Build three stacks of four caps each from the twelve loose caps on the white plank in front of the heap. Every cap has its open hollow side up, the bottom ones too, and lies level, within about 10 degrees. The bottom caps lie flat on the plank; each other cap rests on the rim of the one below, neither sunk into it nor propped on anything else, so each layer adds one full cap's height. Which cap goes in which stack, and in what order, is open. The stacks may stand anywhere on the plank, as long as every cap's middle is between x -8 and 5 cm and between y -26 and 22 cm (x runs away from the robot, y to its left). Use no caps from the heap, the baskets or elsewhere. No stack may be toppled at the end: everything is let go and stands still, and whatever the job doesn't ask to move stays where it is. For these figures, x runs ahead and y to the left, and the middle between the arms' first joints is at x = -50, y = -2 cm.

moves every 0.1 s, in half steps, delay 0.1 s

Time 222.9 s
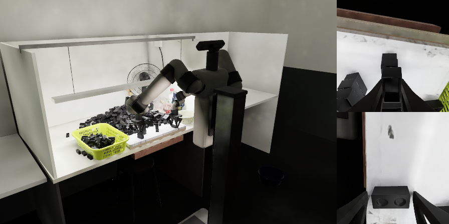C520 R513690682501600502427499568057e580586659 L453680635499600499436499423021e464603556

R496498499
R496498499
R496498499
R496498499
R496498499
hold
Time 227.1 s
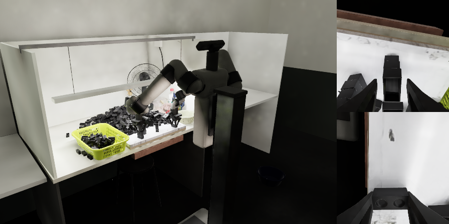C520 R512686681500600500427500568041e581584659 L454678635502600500436501423037e463603555

R506446487473512514500 L493456499511492478500
R513456485467514514500 L495470496512488471500
R508458481466514516500 L494472495513486469500
R498458475464514515500 L501470498514488467500
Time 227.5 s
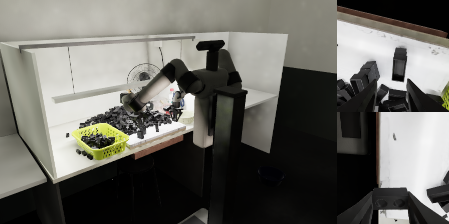C520 R513675679491598483433507574041e588578660 L455669637518598509442518420037e461599553

R496458473464514515500 L503470500514488467500
R491458474466514516500 L504474501514488467500
R491460474466514516500 L507474501514488467500
R485460474466514516500 L507474501514486467500
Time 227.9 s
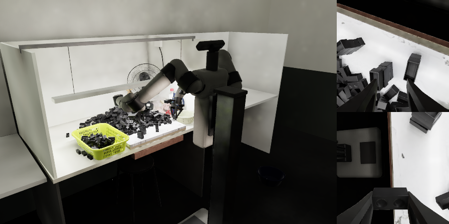C520 R512666675478589461441520578041e593577660 L457662638539589521455539419037e461598551

R482460475466512516500 L506474502514486467500
R479460475466512516500 L506474502514488467500
R479462478466514516500 L509474505514488467500
R477464478466516516500 L511474509514488467500
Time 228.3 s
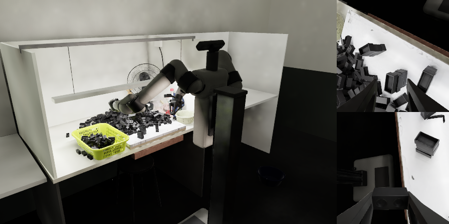C520 R508658669465574443445533577041e596578660 L460656639557575534474556421037e461600550

R477464481466516516500 L511474509514488467500
R479472485473512514500 L509480508512488473500
R482480490478510511500 L512482507511492478500
R481480492478510511500 L511484506509492479500
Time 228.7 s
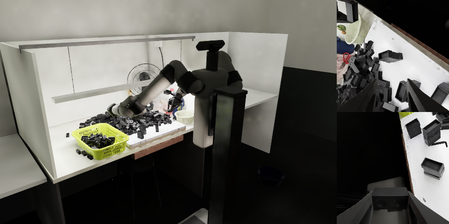C520 R503651665453556432449545573041e598581660 L463652641568558545493566425037e462602549

R485486496485508508500 L505490504507494485500
R485488493486506507500 L505492504506494484500
R479484491482508509500 L508488506508494481500
R475480492480510512500 L512486507509494479500
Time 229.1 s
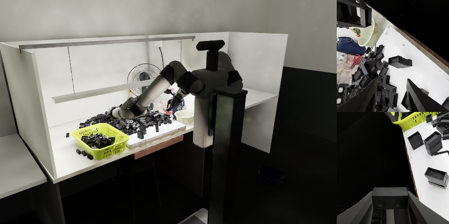C520 R501648664446545429451552570041e598583660 L464649642572547551505570429037e462603549

R481488492485506508500 L511492506507496485500
R482492493485508508500 L511494506506494487500
R475486492481510510500 L512490507508492481500
R471486491480510509500 L515490507509494479500
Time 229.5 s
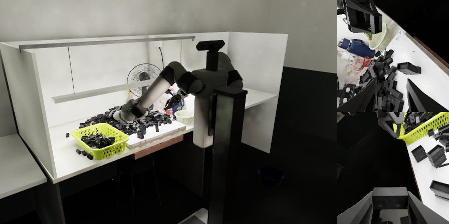C520 R497645662440533427452558566041e597586660 L466646644574535557516573434037e463606549

R478492495486506507500 L512494505506496487500
R478492498488508508500 L514494509507496485500
R477492499485510508500 L512494507507494482500
R475496495484508507500 L515494510507496482500
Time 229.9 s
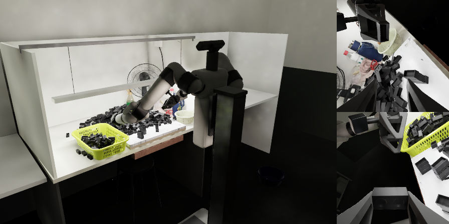C520 R493643660435521427452563561041e596590660 L468645645575524561527574438037e465609548

R474498497486508507500 L512496507507496485500
R482496500491506505500 L509498505505498491500
R486498501491506505500 L507498504505496491500
R483500504491508505500 L506496505505496488500
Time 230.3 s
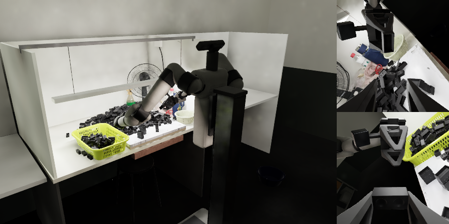C520 R489642659431512428452566557041e594594659 L470644647575515564535573442037e466611549

R482502500491508505500 L508498506505496488500
R483502499491506505500 L509496508506498489500e513520503
R485502503491506505500 L508498506505498491500e513520500
R486500504493506505500 L507500504504498493500
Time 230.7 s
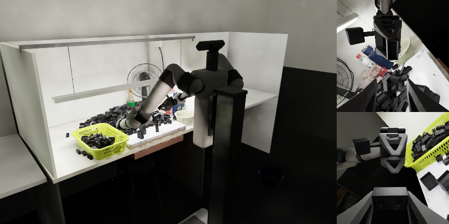C520 R486643659429505430452569554041e593597658 L472643648574507567543572445037e468614549

R486500501493504505500 L506500502502498494500
R487498503495504503500 L505494504504498495500
R489496501 L505492507
R491496498 L504492508
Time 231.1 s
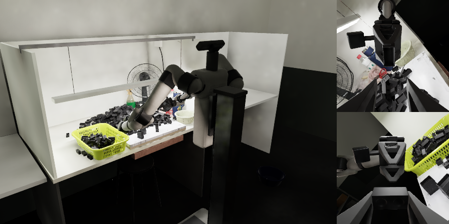C520 R484643659427501431452571552041e591599658 L473644648574504567545571446037e470616549

R490498497 L504494508
R490498497 L505494509
R488500495 L505496509
R488500495 L506498508
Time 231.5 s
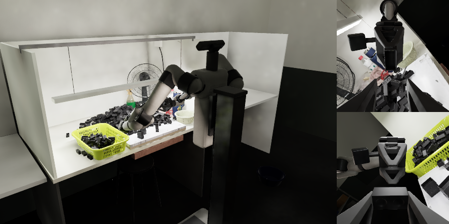C520 R483643658427500431452571551041e591599658 L474644650574502568546571447037e470617549

R488500495 L506498508
R491500495 L506498508
R491500495 L505498507
R493500499 L503498505
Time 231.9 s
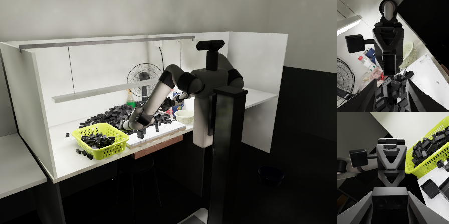C520 R482643658427500432452571552041e590600657 L475644651574502568546571447037e470617549

R493500499 L500498503
R494500501 L500496503
L499498502
L499498502
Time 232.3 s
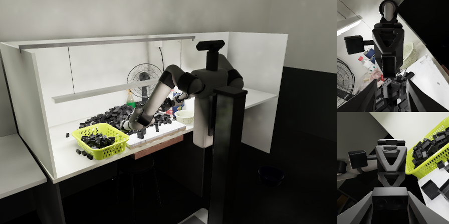C520 R482642657427500432452571552041e590600657 L476643651574502568546571447037e470617549

hold
hold
hold
L504498508
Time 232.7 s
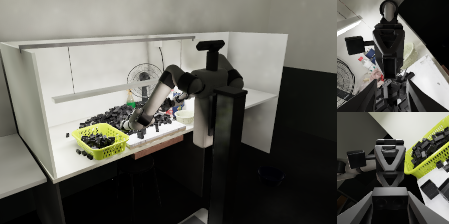C520 R482643658426500432452571552041e590600657 L476643651574502568546571447037e470617550

L510498513
L513496516
L514494514
L513496513
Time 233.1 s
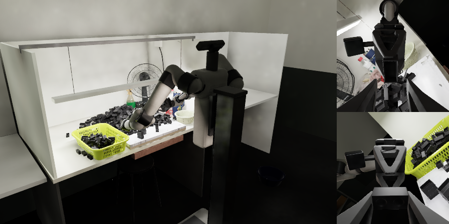C520 R481643658426500432452571552041e590600657 L477643653574503568546571447037e471618550

L511496512
L509500508
L509500508
L511500509
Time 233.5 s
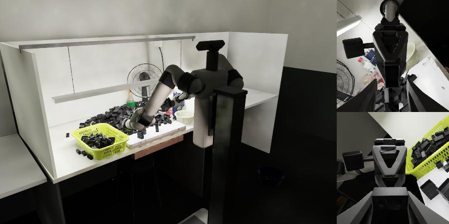C520 R481643658426500432452571552041e590600657 L479643655574503568546571447037e471618551

L511498509
L509498508
L511500506
L511500506
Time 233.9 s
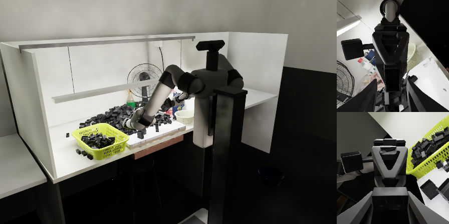C520 R481643658426500432452571552041e590600657 L480643656573502568546571447037e472619552

L511500506
L509500508
L509500508
L511500506
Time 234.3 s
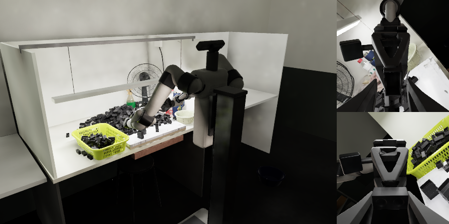C520 R481643658426500432452571552041e590600657 L481643658573502568546572447037e472619552

L511500506
L511500506
L508500506
L506500502
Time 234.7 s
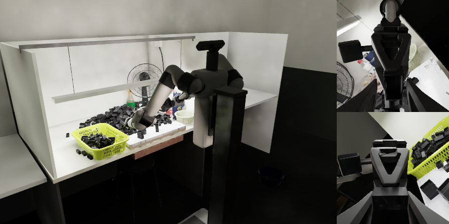C520 R481643657426500432452571552041e590600657 L482643659573502568546572448037e472619552

hold
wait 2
L501504498500500500495
L501506498500500500495
L503506497500500500490
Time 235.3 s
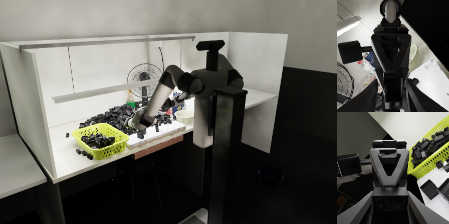C520 R481643657426500432452571552041e590600657 L483643659573502568546572448034e473620553

L501502498500500500490
L501502498500500500490
L501502498500502500490
L501502498500502500490
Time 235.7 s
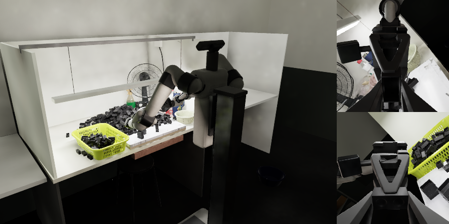C520 R481643657426500432452571552041e590600657 L483643659573502568546571448021e473620553

L500500500500500500490
L501500498500500500495
R500500500502500501516 L492500491500502500495
R500500500502500501516 L483500483500502500495
